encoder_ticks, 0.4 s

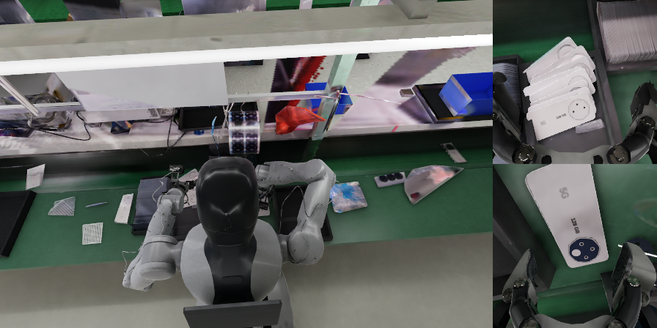R joints 17 -65 -48 -89 -101 -45 -21, 384 -159 74, -11 5 -99, 31 95 2, 88. L joints 89 -59 -82 -127 63 17 -56, 458 246 230, 81 -11 -57, -13 -99 0, 120. Camera -179 -50 1368, 53 -2 -85, -7 -100 -2
2241,1309,1498,1041,903,1536,1806,88,3055,1378,1119,607,2770,2242,1416,120

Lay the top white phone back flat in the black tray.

2272,1265,1425,981,790,1623,1834,88,3055,1378,1119,607,2770,2242,1416,120
